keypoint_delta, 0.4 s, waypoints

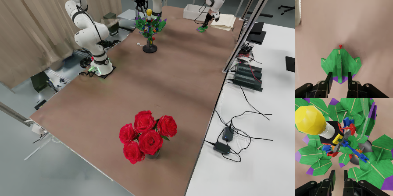R -35 549 1413, 39 86 -32, -92 39 -6, 21. L 650 790 1656, -10 92 38, -29 34 -90, 31. Camera 866, -2 80 60, 100 3 0

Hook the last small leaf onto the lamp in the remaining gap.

R500500500503497500495501500 L503505499502498505499500497
